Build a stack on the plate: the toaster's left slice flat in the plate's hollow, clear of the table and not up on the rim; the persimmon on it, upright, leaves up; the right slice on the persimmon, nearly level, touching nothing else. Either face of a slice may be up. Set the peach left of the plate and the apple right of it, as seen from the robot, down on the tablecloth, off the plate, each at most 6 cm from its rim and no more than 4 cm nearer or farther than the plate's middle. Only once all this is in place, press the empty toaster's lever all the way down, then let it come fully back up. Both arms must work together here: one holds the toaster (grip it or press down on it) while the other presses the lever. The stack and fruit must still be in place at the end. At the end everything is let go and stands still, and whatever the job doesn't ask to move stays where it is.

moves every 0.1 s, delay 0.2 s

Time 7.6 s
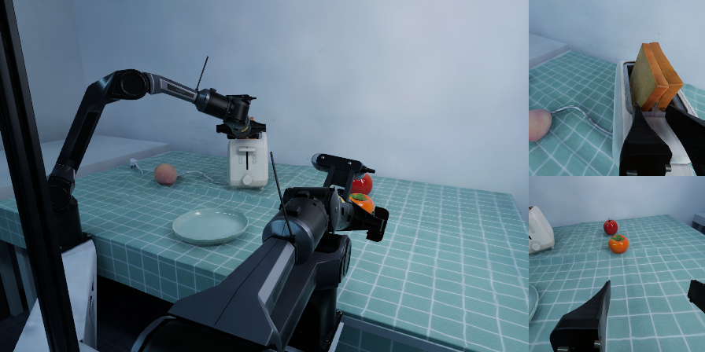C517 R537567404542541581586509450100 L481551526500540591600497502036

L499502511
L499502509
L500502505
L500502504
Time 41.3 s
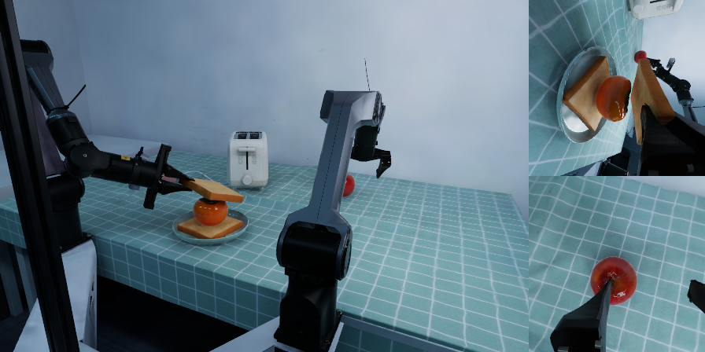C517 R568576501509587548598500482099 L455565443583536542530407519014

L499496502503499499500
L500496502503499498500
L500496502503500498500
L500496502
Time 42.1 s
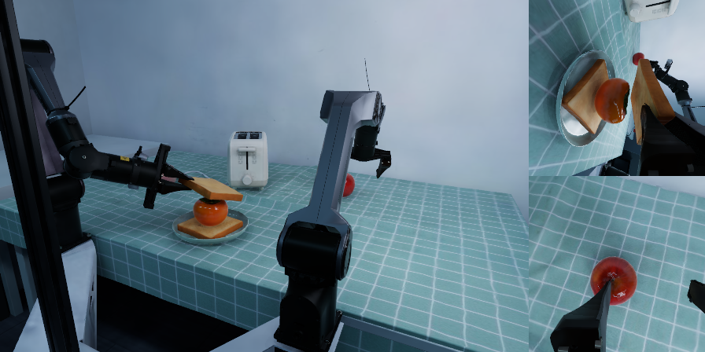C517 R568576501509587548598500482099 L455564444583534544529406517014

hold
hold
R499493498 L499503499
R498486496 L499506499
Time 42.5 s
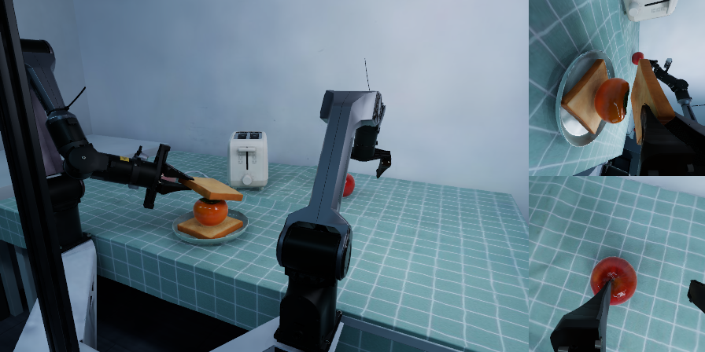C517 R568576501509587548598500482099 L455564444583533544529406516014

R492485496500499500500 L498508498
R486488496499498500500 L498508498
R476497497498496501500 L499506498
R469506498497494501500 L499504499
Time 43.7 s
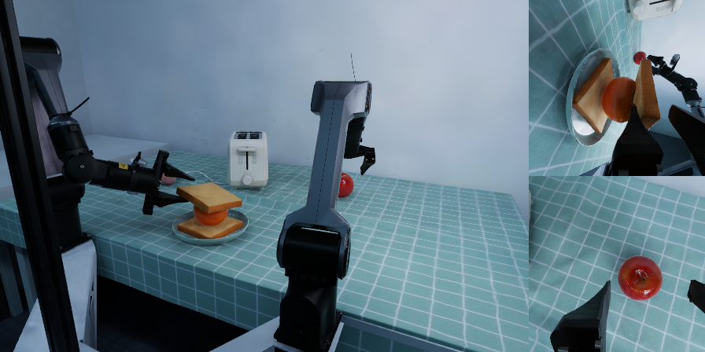C517 R557574501506586550599500488099 L455568443584533544529406516051

R499503498
R499502499
L500500500499500500514
L501499500499500500514
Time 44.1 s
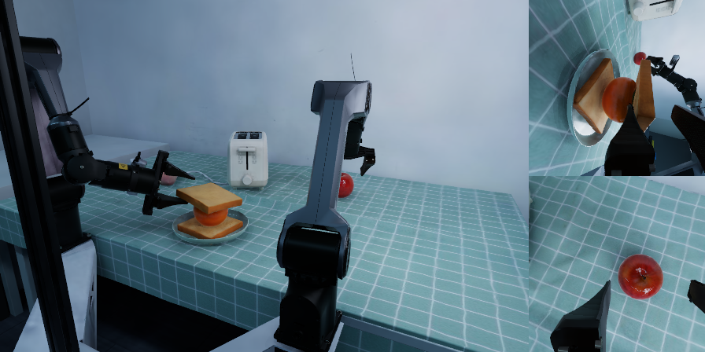C517 R557574500506587549599500488099 L454568443583534544529406516052

L501499500500500500507
hold
hold
hold
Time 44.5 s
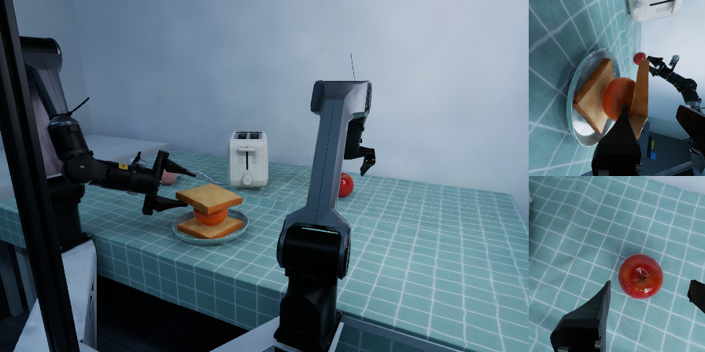C517 R557574500506587549599500488099 L454568443583533544529406516065

L499500500499500501513
L499500499499501501513
L495501497498500503514
L490502495497500505508
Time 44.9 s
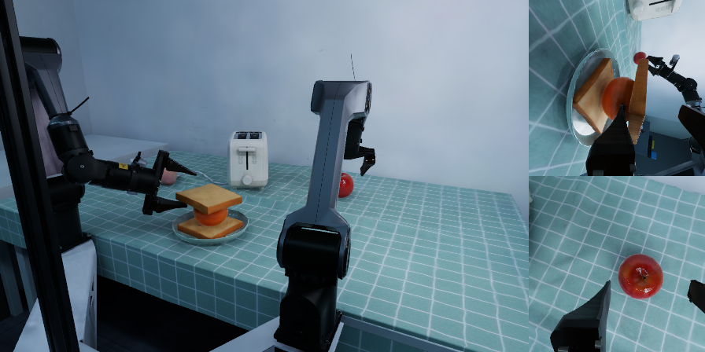C517 R557574500506587549599500488099 L454568443583534544530406516077

L483503495496500509500
L477504494496501512500
L475505505499503513500
L475505516501505513500
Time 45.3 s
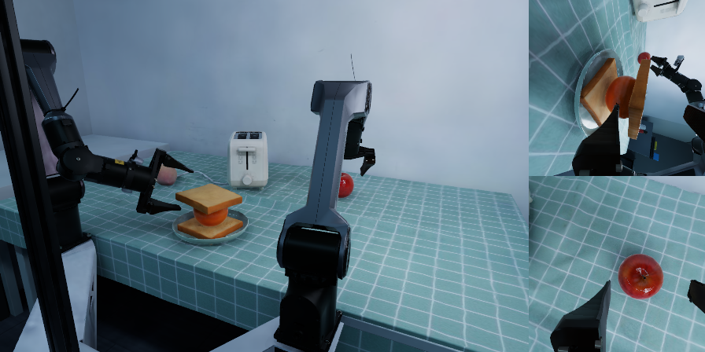C517 R557574500506587549599500488099 L450568442580541543536409520085

L478505526505508511500
L480506531507509511500
L483506527508509509515
L488504519508511508515
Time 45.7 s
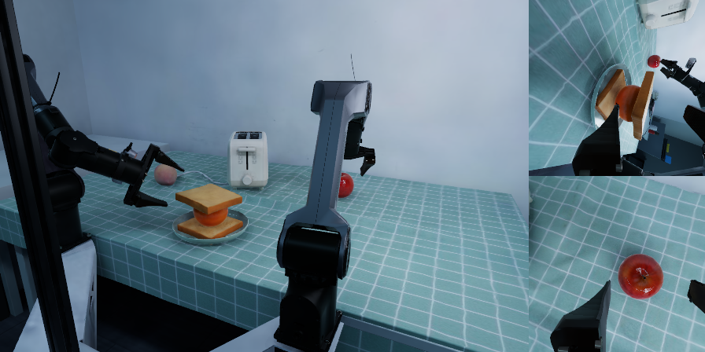C517 R557574500506587549599500488099 L443568449577550540547414519085

L490503514507511506508
L492501511506510506500
L492502509506510506500
L492501509506510506500
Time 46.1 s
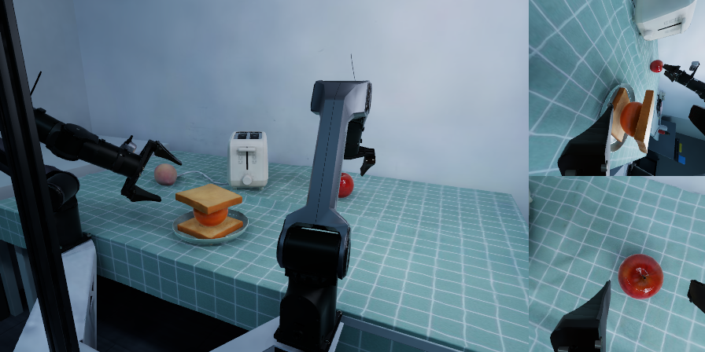C517 R557574500506587549599500488099 L439567457576551539552415511099

L492498512506510505500
L493497513506511505500
L492497516506513506500
L489498521508514509500
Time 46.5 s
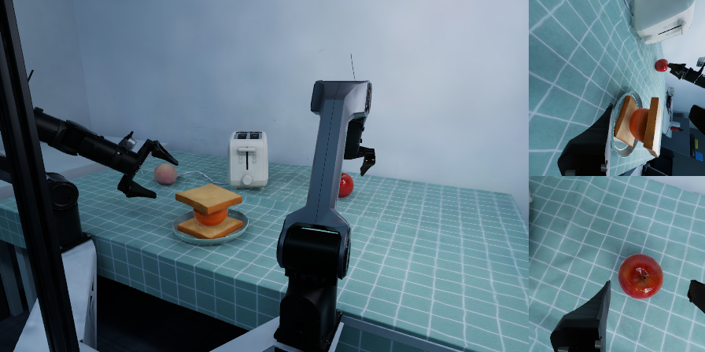C517 R557574500506587549599500488099 L435567463575554538559419500099

L485498526510516511500
L483497530511517512500
L481498532512518513500
L481498533512518513500
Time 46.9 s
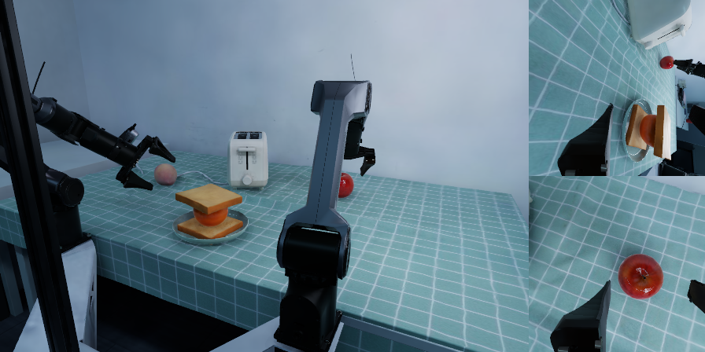C517 R557574500506587549599500488099 L430566473573560534567428483099

L481499534512518513500
L481500534512518513500
L482501535512517513500
L482502535512517514500
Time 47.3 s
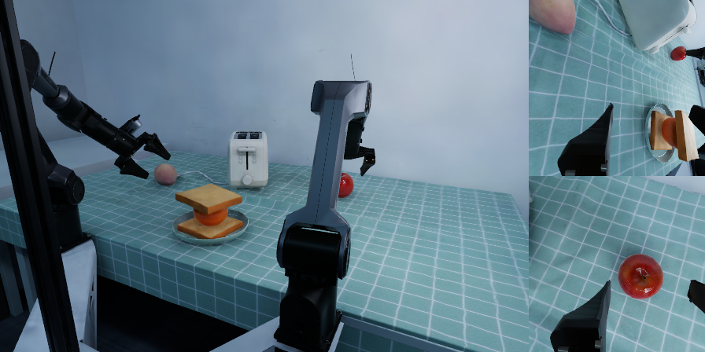C517 R557574500506587549599500488099 L424566484569565531572441463099

L483502536512517514500
L484504537512517514500
L485506537512516513500
L486508539511515513500
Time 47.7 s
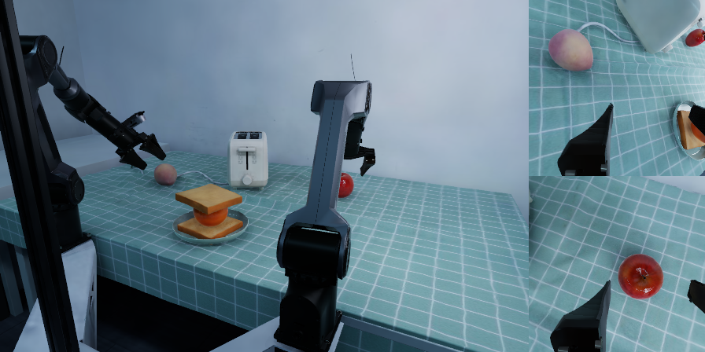C517 R557574500506587549599500488099 L417566498562573529571463441099

L490507528508510509500
L491509530508509509500
L492511533508510509500
L493511533508510509500
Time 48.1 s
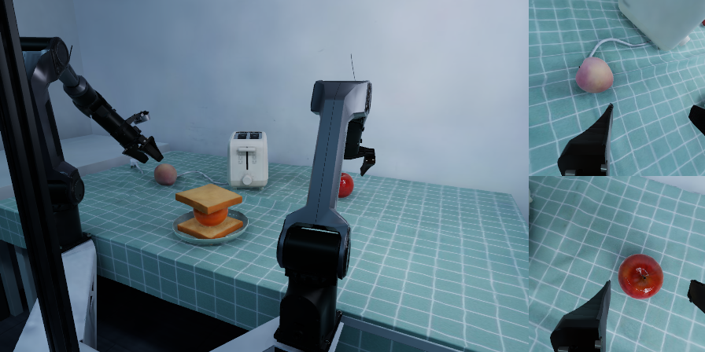C517 R557574500506587549599500488099 L413568509557577529566478428099

L495512531507508508500
L498513526505507506500
L501512523504506505500
L501511519503505504500
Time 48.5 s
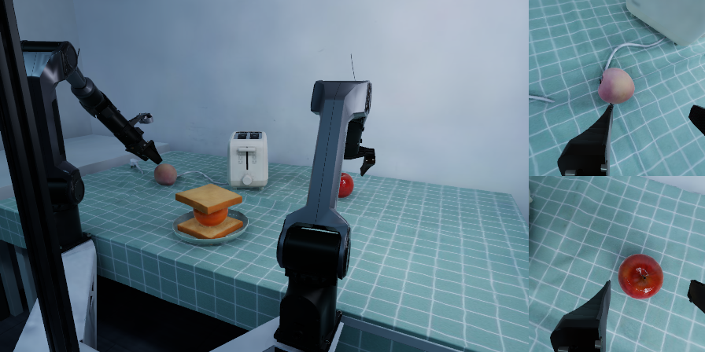C517 R557574500506587549599500488099 L410571519553579531561490422099

L501509515503504504500
L501507511502503503500
L502506509501503502500
L503506508501503502500
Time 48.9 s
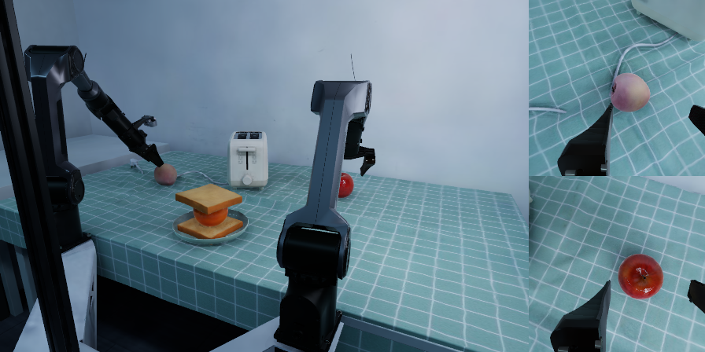C517 R557574500506587549599500488099 L409574525551580532558496418099

L503506507500503502500
L503507507
L502506507500502501500
L503505505
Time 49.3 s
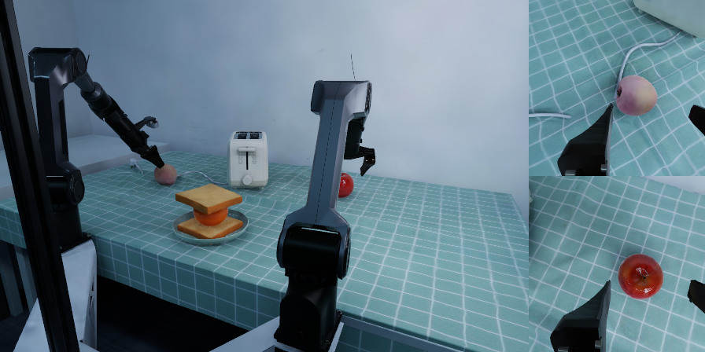C517 R557574500506587549599500488099 L409575528550581531555498417099

L503504502
L503503501
L503502500
L503502500
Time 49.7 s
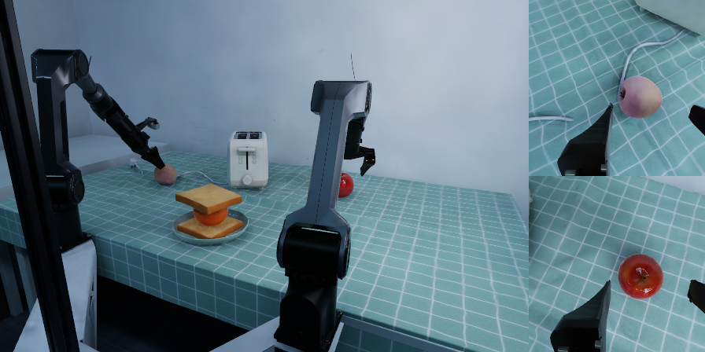C517 R557574500506587549599500488099 L409576529550581531554499416099

L503502500
L502501500
hold
hold
hold
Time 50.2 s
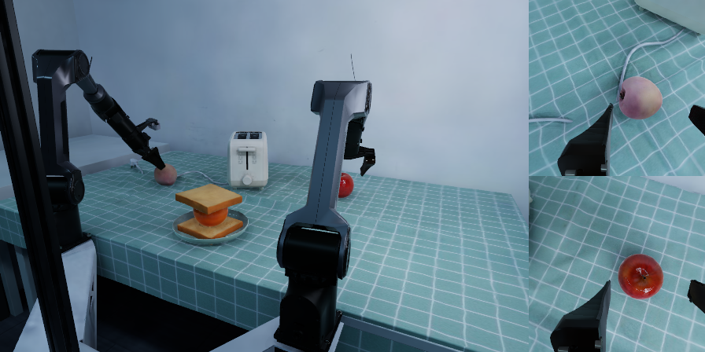C517 R557574500506587549599500488099 L410577529550581531554498416099

hold
R499510503 L501510504
R497518507 L502519508
R498526511 L507525511
R499532514 L511525512501500500500
R500529513 L512520510
R502522513 L511516509
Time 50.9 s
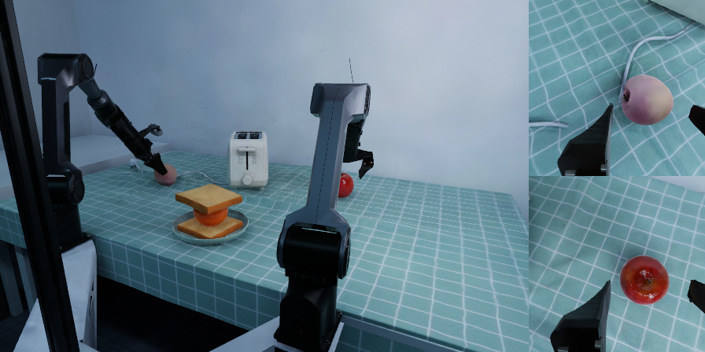C517 R556580502505587549599500489099 L411584532550581530554498416099

R502513511 L508510506
R502509508 L506506504
R501505506 L503502503
R501504504 L501500502
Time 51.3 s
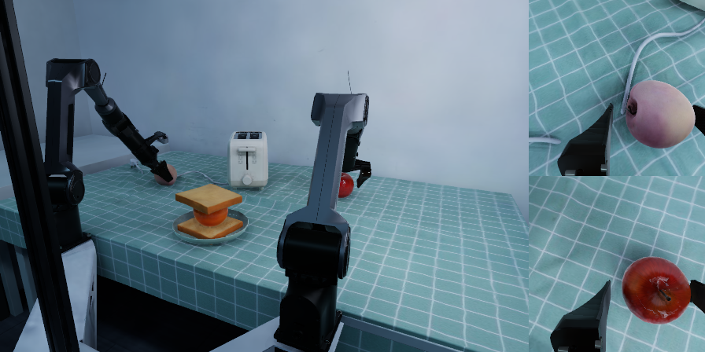C517 R556585505505587549599500489099 L414589534549581530554499416099

R500503503500500500494 L501499501501499500494
R501503503500500500494 L501499501501499500494
R500503503500500500488 L501499500500500499488
R500504502500500501488 L500499499500500499488
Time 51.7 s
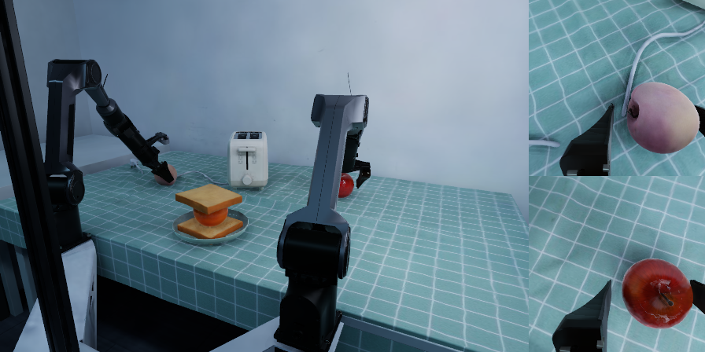C517 R556586506505587549599500489094 L414589535549581531554500416094

R500504500500500501488 L500499499500500499488
R500502500500500500488 L500499499500500499488
R500501500500500500488 L500500498499500500488
R500500500500500500488 L499500498499500500488
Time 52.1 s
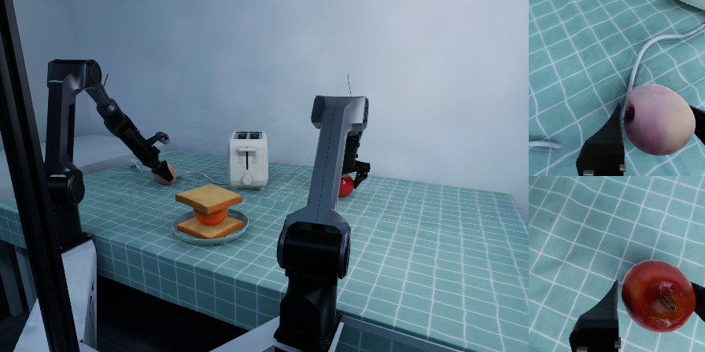C517 R556586506505587549599500489076 L415589535549581532554500416076

R500500500500500500488 L499500498499500500488
R500500500500500500488 L499500498500500500488
R500500500500500500488 L500500499500500500488
R500500500500500500494 L500500499500500500494
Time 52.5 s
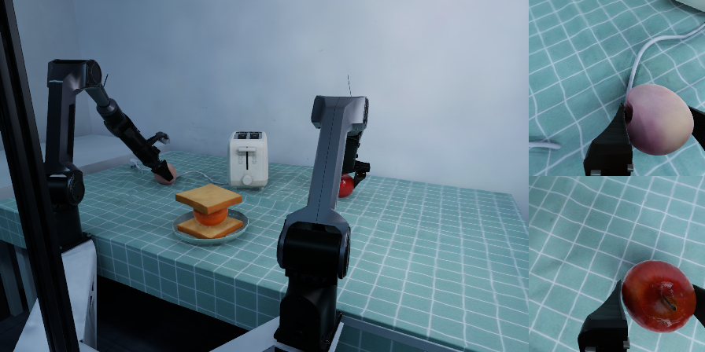C517 R556586506505587549599500489072 L415589535550581531554500416073

R500500500500500500494 L500500499500500500494
R493489492500497500494 L501491488500501500494
R487479484500494500504 L503482477500502500504
R479477474500492500500 L505481466500504500500
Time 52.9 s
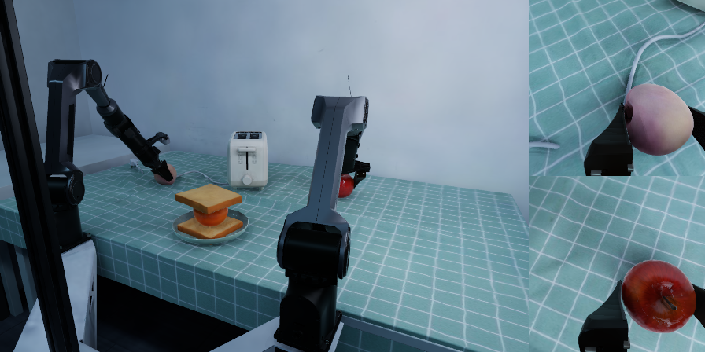C517 R556586506505587549599500489072 L415589534550581531554499416073

R475476469501490500500 L507484461500505500500
R472480467501489500500 L509489457500506500500
R481486479502492499500 L508494471500505500500
R481488479502493499500 L509495471500506500500
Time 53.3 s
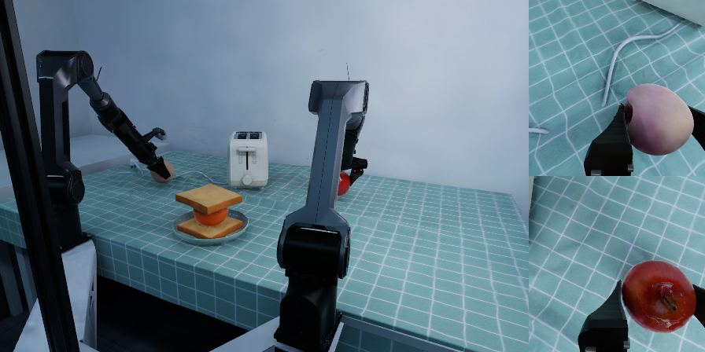C517 R549581495500588547600501499072 L416583522551581529551499414073

R478490476502492499500 L510494468501506500500
R474490469501490499500 L512494460501507500500
R480491477502493499500 L510495470501505500500
R480491477502493500500 L511496471501505500500
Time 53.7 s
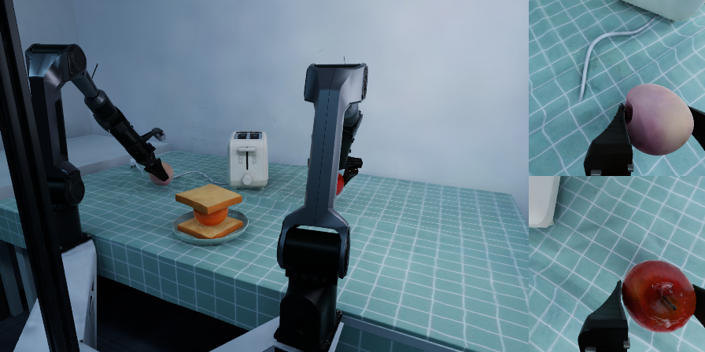C517 R542579487495588547600501508072 L419582510552581526546499411073

R478492474502492500500 L512496468501506500500
R473493468501491500500 L513496462501507500500
R479494477501493499500 L510497473501505500500
R479495476502493499500 L510498472501505500500
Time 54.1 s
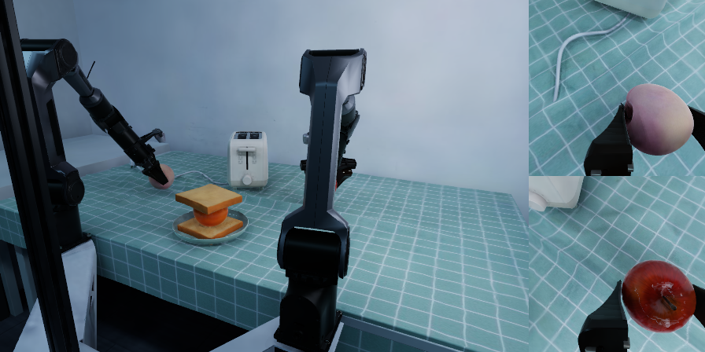C517 R535578478491588547599501516072 L422581499554582522540498408073

R478495473502492499500 L511498468501506500500
R474496467502491500500 L513499461501507500500
R480496476501493500500 L510499473501504500500
R479497476501493500500 L510501473501504500500
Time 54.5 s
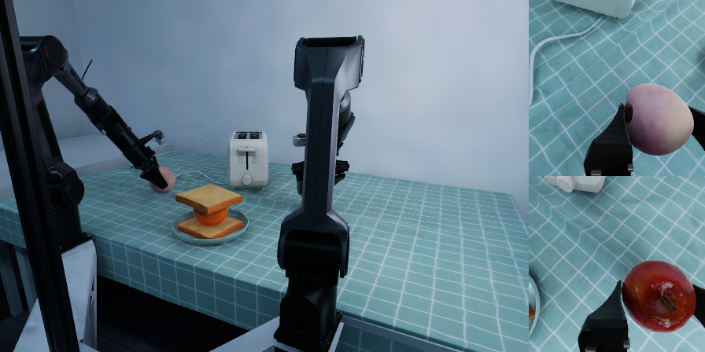C517 R529578470488588546597501523072 L425580489555581518534499406073

R477497473501492500500 L511503471501505500500
R473498467501491500500 L513504463500506500500
R480498476501493500500 L510502474500504499500
R480499475501493500500 L510504476500503499500
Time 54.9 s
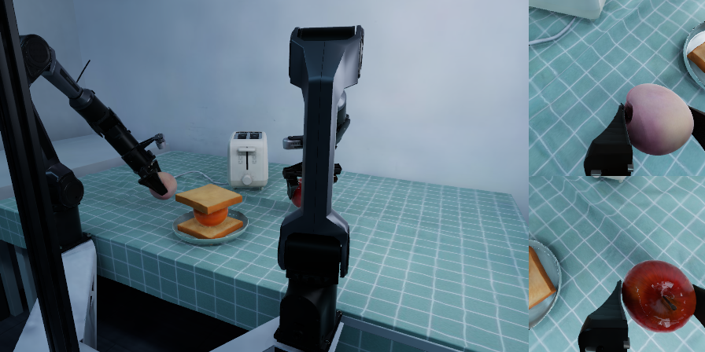C517 R521577459483588545594501533072 L430581476556582513525499403073

R477500473501492500500 L511507475501504499500
R473502467501491500500 L512510469501505500500
R479501475501493500500 L509508478501503500500
R480501475501493500500 L507506487501501500500
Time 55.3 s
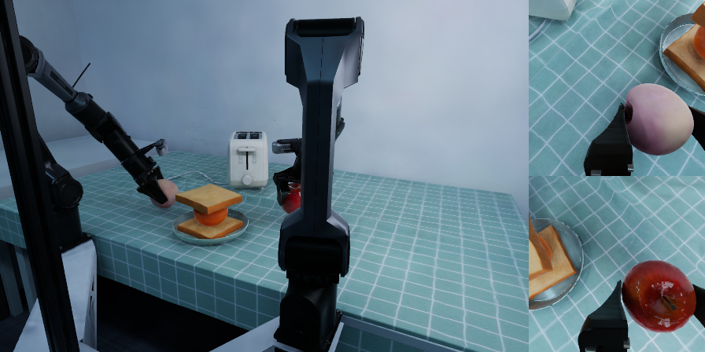C517 R514578450479588543591502541072 L433584466557582509518498402073

R478502472501492500500 L506505492501500499500
R474504467501491500500 L505506492501501499500
R479504475501493500500 L504504495
R482505478501493500500 L503502499
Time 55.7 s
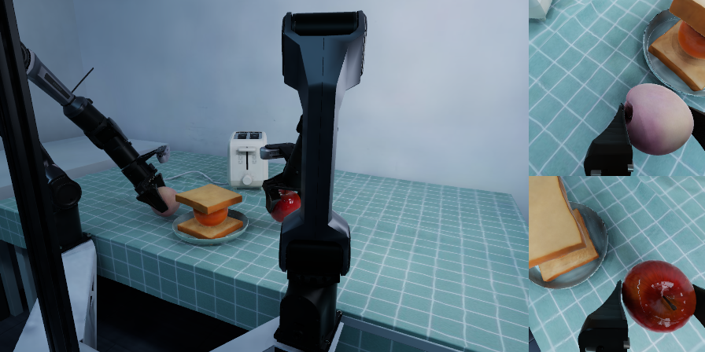C517 R507579441476588541587501549072 L435586461557582507516498401073

R484505480501494500500 L502501502
R484505480501494500500 L501501502
R485505482501494500500 L501501502
R488504485501495500500
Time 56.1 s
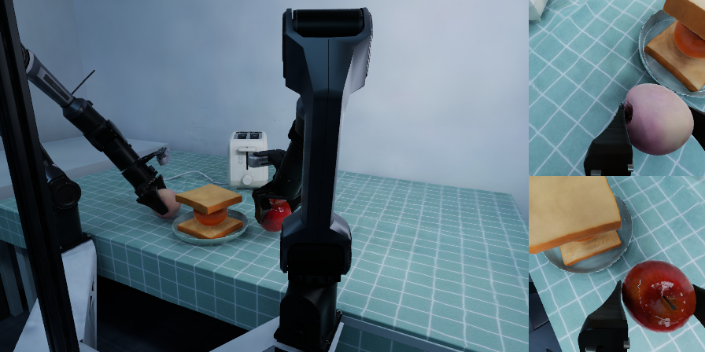C517 R501581434473588539584501555072 L435586460558581507515498401073

R491503488501496500500
R493503490501497500500
R494502492
R494503492501498500500
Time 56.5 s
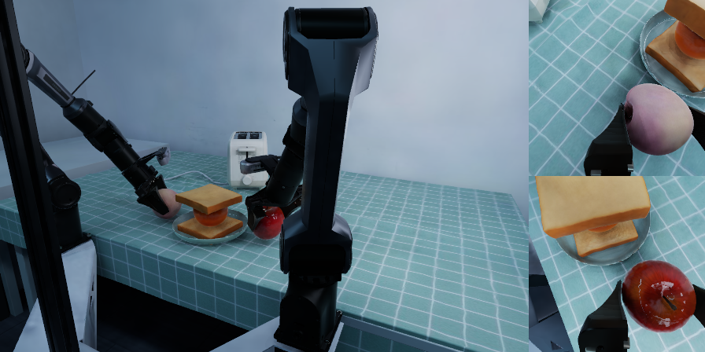C517 R498583430471588538581501559072 L435586461558581508515499401073

R494503492500497501500
R494503492
R495502494
R497501495
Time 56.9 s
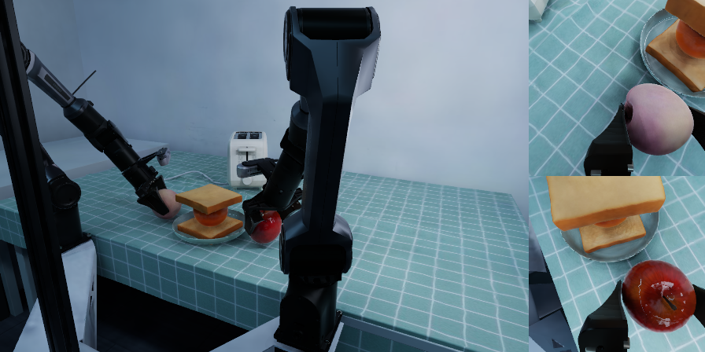C517 R496584428470588538580501561072 L435587461558581508515499401073

R498500497
R499499498
R499499498
R499499498
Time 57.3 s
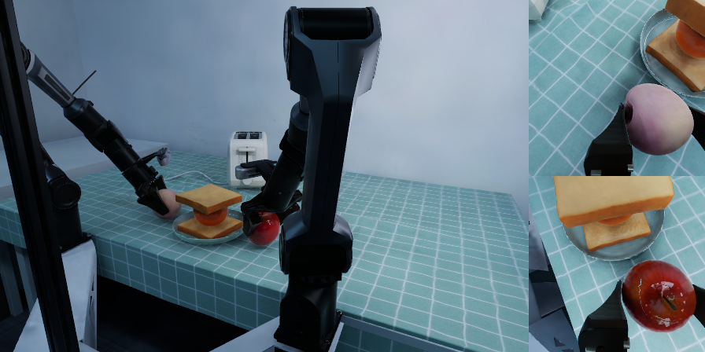C517 R496584427470588537579501561072 L435587460558581508515499401073

R499500498
hold
hold
hold
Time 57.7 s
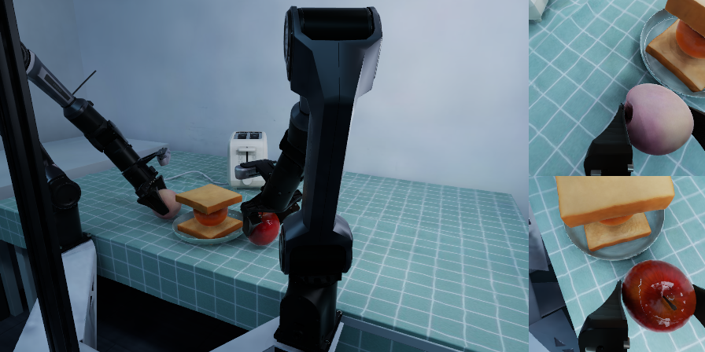C517 R496584427469587538579501561072 L435587460558581508515499401073

hold
R500502500 L500502500
R499505501 L500504499
R499507501 L499506499
R499508501 L498507497
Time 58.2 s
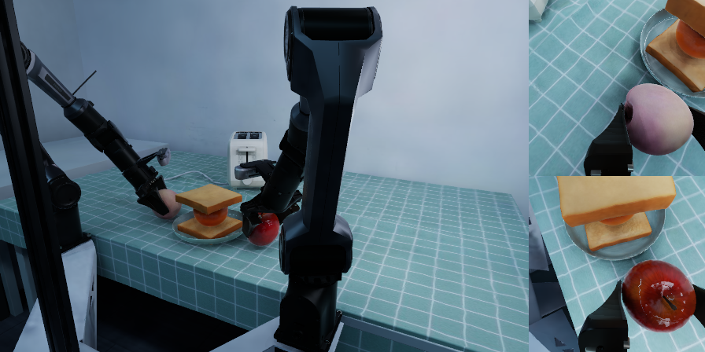C517 R495584427469587538579501561072 L436587461558581508515499401073

R500508501 L497507497
R500508500 L497506497
R500506500 L498505497
R500505499 L498504497
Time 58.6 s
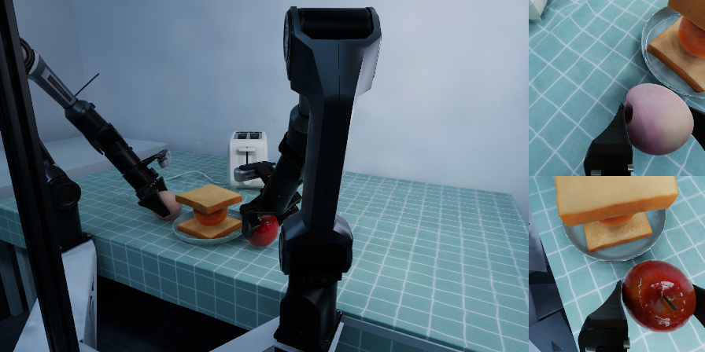C517 R495586427469587539579500561072 L436588461558581508515500401073

R500504499499500499522 L498503497499500501522
R500504499499499499522 L498502497499500501522
R500504499498500500514 L497502497499500501514
R500503499 L497502498
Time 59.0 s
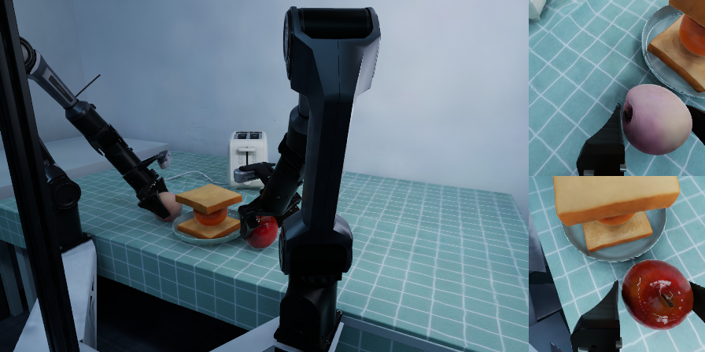C517 R495586427469587539579500561086 L436588461558581509515500401086

R500502499 L497502498
L498502498
L499501499
R504487494 L491488499
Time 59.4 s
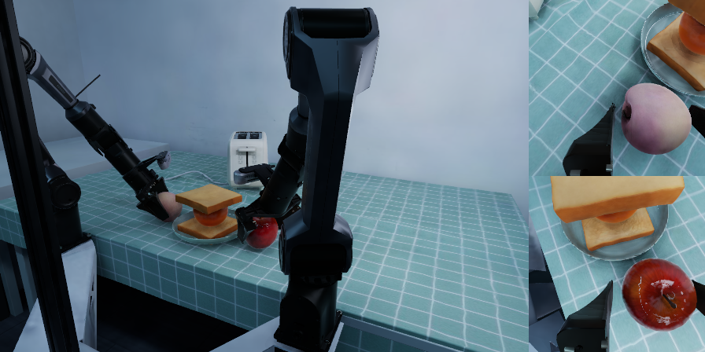C517 R495587427470587538579501562093 L435589460558581508515499401094

R509473489 L483476499
R509459494501500501494 L485462503500499499494
R507453501502499501494 L491454509500498499494
R502451519504499502488 L505449522501494498488
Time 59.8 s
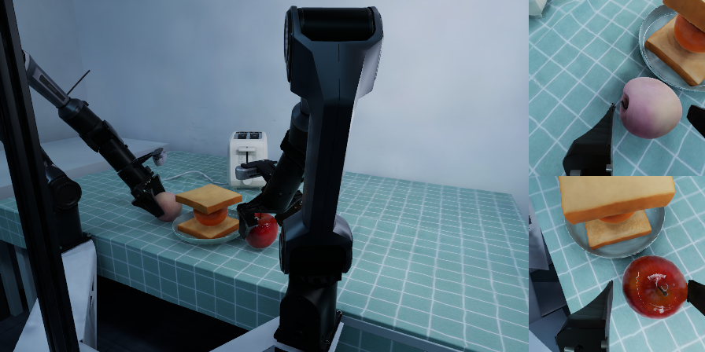C517 R497581425469587538579501562091 L431584460557582508515499401092

R498451533506499503488 L514448532501492497488
R495458540506499504488 L519455537502491497488
R495468541505499504488 L521464536501492497488
R495476538504499504488 L521471533501493497488
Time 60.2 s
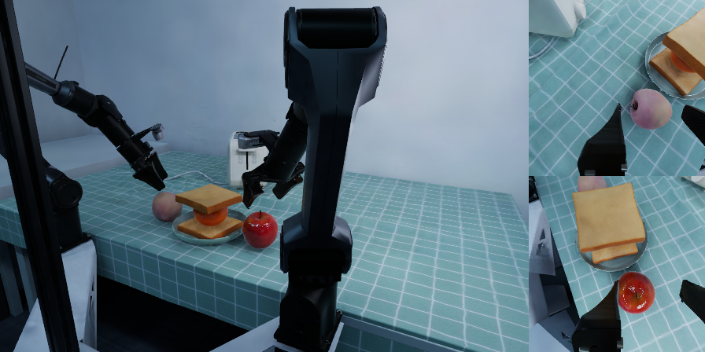C517 R496565434465584542577500563075 L434567469559579515523501403075

R496484526503500503488 L515481523500496498488
R496484528503500503488 L516483524501496498488
R495484532504499503488 L518481528501495498488
R493481539505499504488 L522478534502494497488
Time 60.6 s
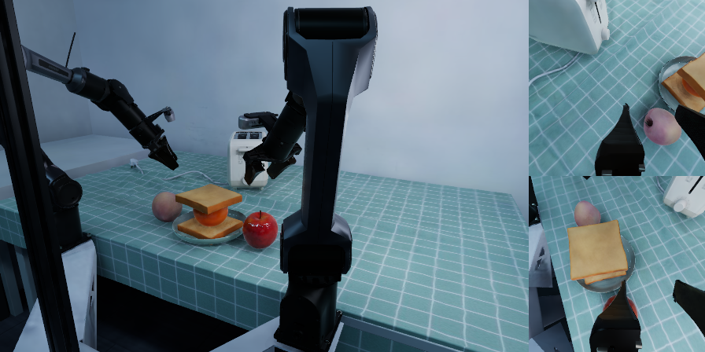C517 R495560444463582544577501564059 L438562477559579517529500404059

R494485528504499503488 L517483526502495498488
R494486529504499503488 L518483528502495497488
R493487533504498504488 L520483532502494497488
R492485540505498504488 L523480538503493497488
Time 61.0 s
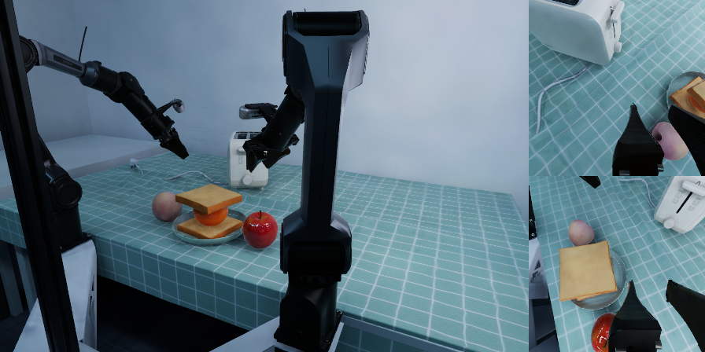C517 R493556455460579547577501563038 L444557486559578521535499406039

R493488529504498503488 L518484529503495497488
R493488529504498503488 L518485529503495497488
R492488533505498503488 L520484532503494497488
R491486540506498504489 L524482539503493496488
